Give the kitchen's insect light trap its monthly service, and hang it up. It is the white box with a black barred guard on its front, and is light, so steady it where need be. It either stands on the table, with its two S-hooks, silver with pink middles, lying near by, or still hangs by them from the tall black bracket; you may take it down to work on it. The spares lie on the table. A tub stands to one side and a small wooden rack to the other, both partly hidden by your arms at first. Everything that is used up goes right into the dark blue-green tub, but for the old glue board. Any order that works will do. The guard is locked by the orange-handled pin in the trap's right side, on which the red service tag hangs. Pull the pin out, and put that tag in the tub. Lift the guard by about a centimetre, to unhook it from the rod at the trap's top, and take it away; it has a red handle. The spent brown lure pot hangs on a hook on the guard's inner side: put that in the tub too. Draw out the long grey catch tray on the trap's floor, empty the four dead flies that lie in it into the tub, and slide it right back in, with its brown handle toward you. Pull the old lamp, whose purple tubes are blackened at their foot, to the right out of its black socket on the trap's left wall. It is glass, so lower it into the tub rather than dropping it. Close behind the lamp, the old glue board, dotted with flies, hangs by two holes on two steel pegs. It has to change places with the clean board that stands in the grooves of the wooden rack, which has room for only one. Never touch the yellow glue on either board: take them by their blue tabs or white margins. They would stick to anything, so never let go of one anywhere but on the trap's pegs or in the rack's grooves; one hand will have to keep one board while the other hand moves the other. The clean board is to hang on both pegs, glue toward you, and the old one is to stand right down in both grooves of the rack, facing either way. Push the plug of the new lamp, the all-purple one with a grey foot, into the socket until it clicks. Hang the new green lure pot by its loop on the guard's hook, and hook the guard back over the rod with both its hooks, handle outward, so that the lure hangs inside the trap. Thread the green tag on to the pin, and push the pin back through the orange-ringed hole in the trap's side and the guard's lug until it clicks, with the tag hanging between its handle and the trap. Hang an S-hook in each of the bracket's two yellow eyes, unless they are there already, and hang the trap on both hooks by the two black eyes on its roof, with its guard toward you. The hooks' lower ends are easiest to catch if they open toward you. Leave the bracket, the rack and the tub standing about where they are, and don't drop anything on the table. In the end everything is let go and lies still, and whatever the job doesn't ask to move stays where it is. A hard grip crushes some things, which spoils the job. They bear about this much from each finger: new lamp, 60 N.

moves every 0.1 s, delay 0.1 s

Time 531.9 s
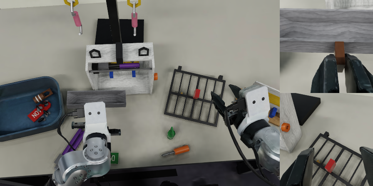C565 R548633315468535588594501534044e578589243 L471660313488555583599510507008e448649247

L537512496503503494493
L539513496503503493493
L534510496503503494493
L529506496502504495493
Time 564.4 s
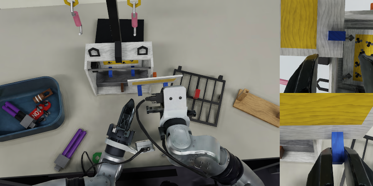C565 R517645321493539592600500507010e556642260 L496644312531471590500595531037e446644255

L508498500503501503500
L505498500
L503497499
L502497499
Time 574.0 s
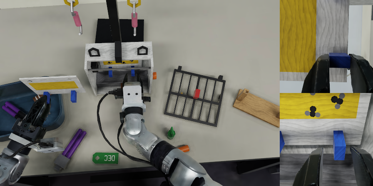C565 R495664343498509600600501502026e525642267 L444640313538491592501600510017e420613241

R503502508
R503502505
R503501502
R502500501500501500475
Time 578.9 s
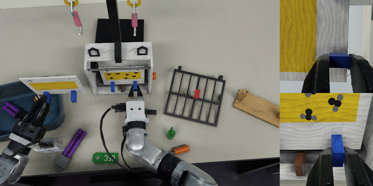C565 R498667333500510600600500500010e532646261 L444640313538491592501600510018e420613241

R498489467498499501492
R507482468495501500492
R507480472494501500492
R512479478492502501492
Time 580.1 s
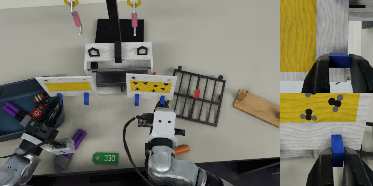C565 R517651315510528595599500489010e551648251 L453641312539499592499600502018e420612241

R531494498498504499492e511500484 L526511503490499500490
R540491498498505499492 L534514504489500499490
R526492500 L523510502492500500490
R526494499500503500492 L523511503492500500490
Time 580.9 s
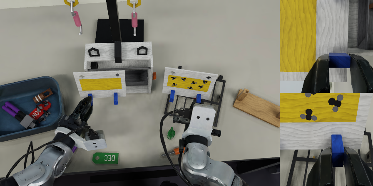C565 R539648314522529593598497478010e562643243 L470649316537520591500598478018e423622247

R533498499503505500492 L525512502493501499490
R542498498503506498492 L532514503492502498490
R530496500503505499492 L519510502495501500490
R530497499504505499492 L510513501
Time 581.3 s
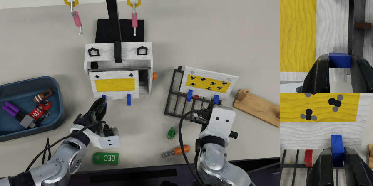C565 R551648313527528592596497473010e566640237 L478654317538528588502595469018e427627251

R534500498504506499492 L504516500
R544500496504508498492 L506519500
R531497499504506498492 L506512500
R532498498504506498492 L506504499
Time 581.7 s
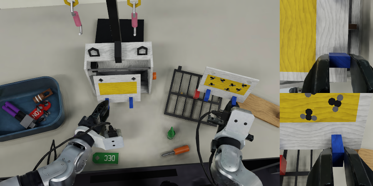C565 R562649312534524591594498466010e569638231 L478661317537530588501595468018e429630252

R536500496504506498492 L505499499
R542502494504507498492 L506498499
R531498496504506498492 L506498499
R527498497504505498492 L506497499
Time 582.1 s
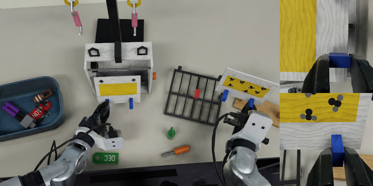C565 R573650311540520589591499459010e569636227 L479662317537530588501595468018e429631252

R524499496503504498492 L505497499
R525501495503505499492 L504498499
R521501495503504499492 L502499500
R518501496502504499492
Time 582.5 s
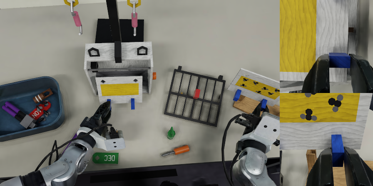C565 R580649310544516588590499456010e569635225 L480661317538529588501595469018e430631252

R515501496501504500492
R513501496501503500492
R512501496501503500492
R512502495501503500492
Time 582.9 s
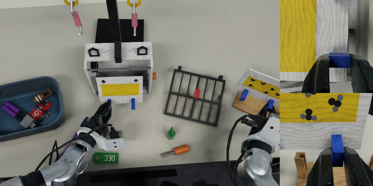C565 R584650310546514588588499453010e569635225 L480661317538529588501595469018e430631252

R512502495501503500492
R510501496
R507500497
R505500497
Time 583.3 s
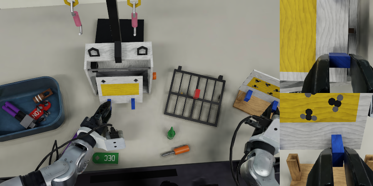C565 R586650310548513587588500452010e569636224 L480661317538529588501595469018e430631252

R504501497
R504501497
R504501497
R503501498
R502501499
hold
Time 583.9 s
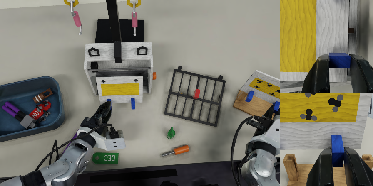C565 R587650309549513586587500451010e569636224 L480661317538528588501595469018e430631252

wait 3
R509506502 L502500504499500499490
R518513505 L504500508
R523517507 L503501512
R520515506 L499501513
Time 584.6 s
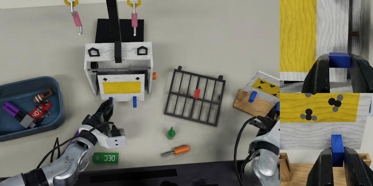C565 R591653310548514586587500451010e568636225 L481661319539528588501595470018e430632253

R514511504 L498501511
R508510503 L498500512
R504509503 L498500513
R501507503 L498500511
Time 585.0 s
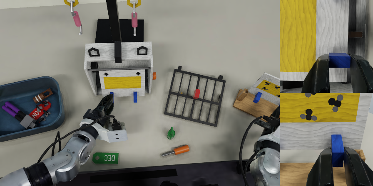C565 R596658311549514586587501450010e568638228 L481661323539528588500595469018e432632255

R499503502 L497499509501499500490
R498500502 L498497508503499500490
R498499502 L498496508504499499490
R498499502 L498496509505499499490
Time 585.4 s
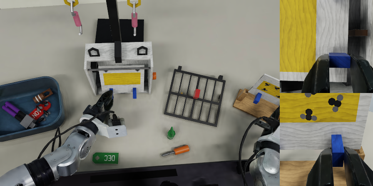C565 R596659311549514586587501450010e567639228 L481661326539527588501595470018e433632257

R498499502 L497495510505499500490
R498499502 L497494509505499500490
R499499502 L498495506504500500490
L499497503
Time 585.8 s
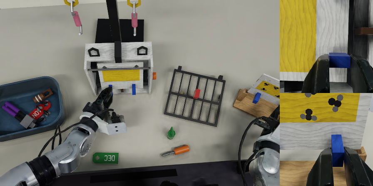C565 R596659311549514586587500451010e567639228 L480661328538523589501597475018e434633258

L499497502
L499497502
L499497502
L499497502
L499498501
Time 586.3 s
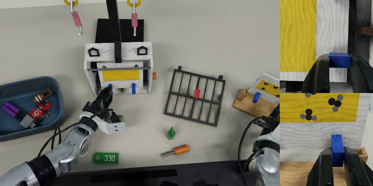C565 R596659312549513586587500451010e567639229 L480660328539522590501597476018e434633258

hold
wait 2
L499498502
L499496504499499500490
L499496504
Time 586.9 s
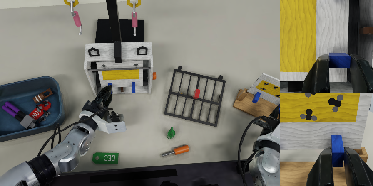C565 R596659312549514586587500451010e567639229 L480659329539521590501597477018e434632258

R500502500 L499498502
R500506500 L499500501
R500506500
R499508499 L499501502
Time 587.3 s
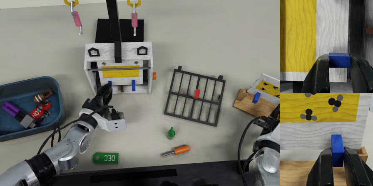C565 R596660312549513586587499451010e567639229 L480658330538521590501597477018e434632258

R498509499 L499501504
R498509499 L499502504
R499509500 L500502504
R499509500 L500502504500500499490
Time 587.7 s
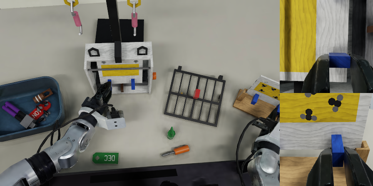C565 R596662312549513586587499451010e566640230 L480658331538521590500597477018e434632259

R499508499 L500502504
R498509499 L500501505
R498510499 L501501505
R498509500 L501501504
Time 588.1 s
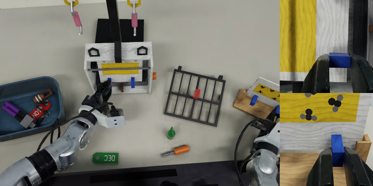C565 R596665312549513586587499451010e565641231 L480658332538520590500598478018e435632260

R498509500 L500502505
R498509500 L500503506500499499490
R498510499 L500504505
R498510499 L500503505501500499490
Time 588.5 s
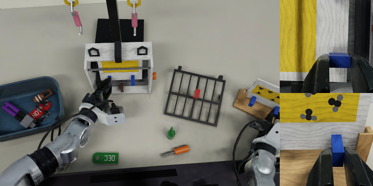C565 R596667312549513586587499451010e564642232 L480659334538520590500598478018e436632261

R498510499 L500503506
R498509499 L501503505
R497507499 L501503505501500499490
R497504499 L501503506
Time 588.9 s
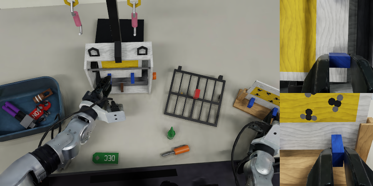C565 R596669312549513586587499451010e563643233 L480659336538518591501598480018e437633262

R497503500 L500503505
R497503500 L500503505501500500490
R497503500 L501503506
R498503500 L500503505
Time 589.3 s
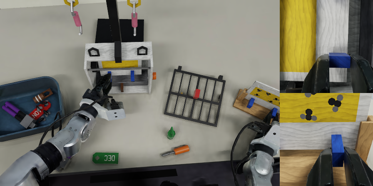C565 R596670312549513586587500451010e562643233 L479659338538516591501598482018e438633263

R498502500 L500504502
R499502500 L501506500
R499502500 L501505500
R499502500 L501504499
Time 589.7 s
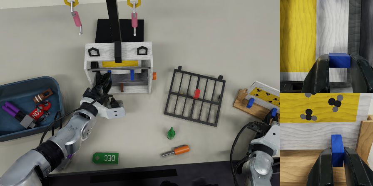C565 R596670312549513586587500451010e562644233 L479660339538516591502598483018e439634264

L501503499
L501502499
L501502499
L501502499
L501502500
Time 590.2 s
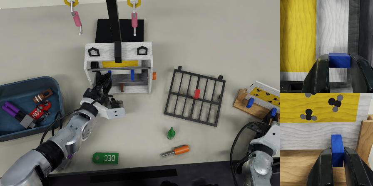C565 R596670312549513586587500451010e562644233 L479661339538516591501598482018e440634264

hold
hold
hold
hold
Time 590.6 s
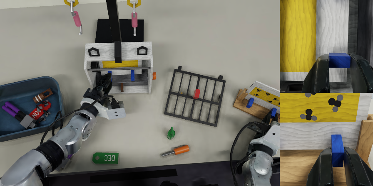C565 R596670312549513586587500451010e562644233 L480661339538516591501598482018e440634264

R500501499500500500518 L500500500501500500515
R500501499500500500518 L500500499501500500515
R495491489501501500530 L496498485501500500525
R491479479502501499520 L492498471500500500515
R487475479503500499510 L492496466500500500507
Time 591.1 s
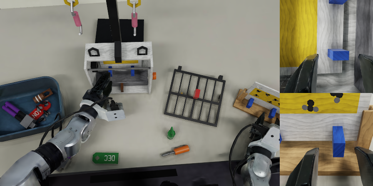C565 R594671309549515586587500451038e562643230 L478661336538516591501598482040e438634262

R481467492502497501500 L496494469498499498500
R476464501501496502500 L496495472496497496500
R475466504499495503500 L495496477495497496500
R472474508498494504500 L493497483493496495500
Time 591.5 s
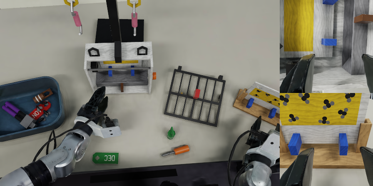C565 R587662305546517587588502453044e564639222 L476661325537519591503598478044e432632254

R468479512497492505500 L491499488490495494500
R465481514497492506500 L490500489489494493500
R476486510498494503500 L492501492492495495500
R475487509499494502500 L492501492492495496500
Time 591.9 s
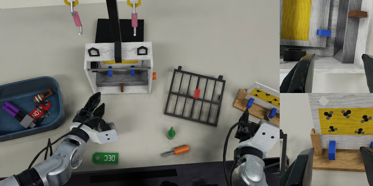C565 R576656308537523590592506460044e567636223 L474660321533526590511594469044e429630251

R471486510499493502500 L491501490491495495500
R464482512499491502500 L489501488489494494500
R476487507499494501500 L493501492492496496500
R476488507499494500500 L493501492492495496500
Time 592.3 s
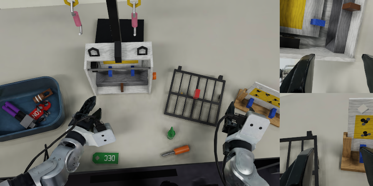C565 R566652312529526592594509468044e569637227 L471660318530534589518590460044e427629248

R471486508499493500500 L492502489491494495500
R463483510500491500500 L490502487489493494500
R475489505500493500500 L493501491492496496500
R476490505500494499500 L493501491492496496500
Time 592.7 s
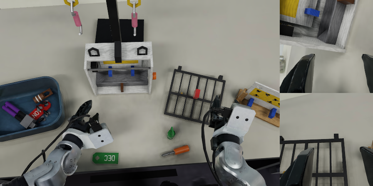C565 R555648315520527594597510477044e569638233 L468661315527541587526584452044e425627246

R471488507500494499500 L492502488490495496500
R463485509501492498500 L491503486489493495500
R475492504500495499500 L494502490492495496500
R474493504500495499500 L494502490492495496500
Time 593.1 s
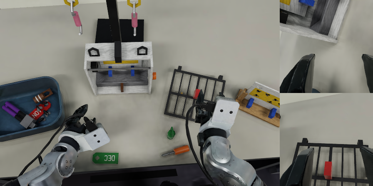C565 R544643318512526596598509485044e567640241 L466661312524549584534577446044e424625245

R469490506501495499500 L492502488491494496500
R461487508502494499500 L491503485489493495500
R475493504501496499500 L494502490492495497500
R475494504500496498500 L494502490492495497500
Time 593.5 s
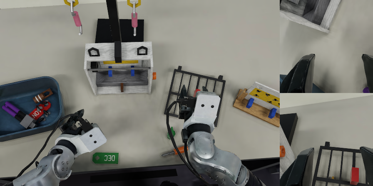C565 R533640320506525597599508492044e562642249 L464661308522556580541569441044e423624243

R471493507500497498500 L493503488491494496500
R463489509501496498500 L492503485489493494500
R476495505500497498500 L494501489492495496500
R476496506500498498500 L494501490492495497500
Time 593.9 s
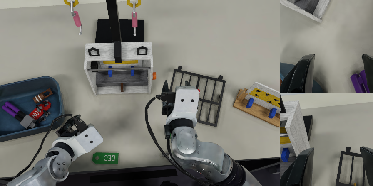C565 R522637323501524597600505497044e555643258 L462662305520563575549560437044e423622241

R471493508501498498500e470503518 L493502488491494496500
R462489511502498498500e462502521 L492504485489493495500
R478493508502500497500 L494502489492495497500
R478493509502500497500 L494501490493495497500
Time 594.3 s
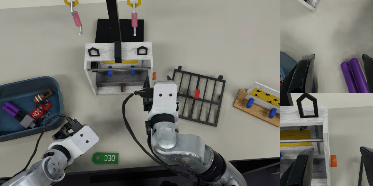C565 R511635325498524597600503501044e546644264 L460662302519569570557551435044e422621240

R471491510 L493503488491493496500
R463488512 L492503486490492495500
R476493508e472498506 L494502490493494497500
R477494509501501499500e471497503 L494502490492494497500
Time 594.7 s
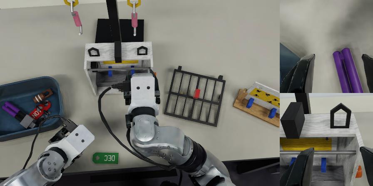C565 R500633328498523597600501502044e536642269 L459663298518574565564541435044e421620239

R475491511 L493503490491494496500
R472490512 L493504489491494496500
R476491510 L492504490492494497500
R485493505 L491504488490492495500
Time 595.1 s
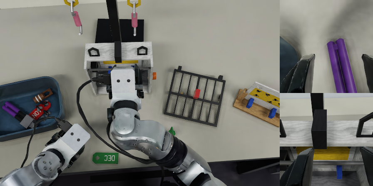C565 R492631331499523597600500501044e527640270 L457663296518578559570532436044e421619237

R493494502 L488504486487489494500
R497494500e493501496 L491503489490491495500
R497493500e492501495 L491503491490492495500
R499493500 L490504491490492495500
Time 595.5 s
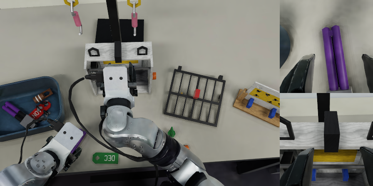C565 R489632332499524597600500501044e524639270 L455664292518583552578520440044e421617236

R500493501 L490504491489492495500
R498494500 L493503493492495497500
R498496500 L493503493492495497500
R499497500 L491503494492494496500
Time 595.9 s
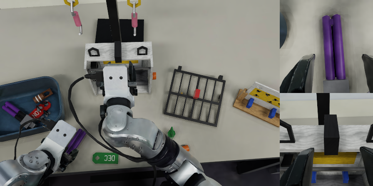C565 R489630332500522597600500500044e523639270 L453665290520587545583510445044e420616236

R499499500 L490503494491492495500
L491503494492493496500
Re495502496 L494503495494496498500
Re496502496 L495502496497498499500
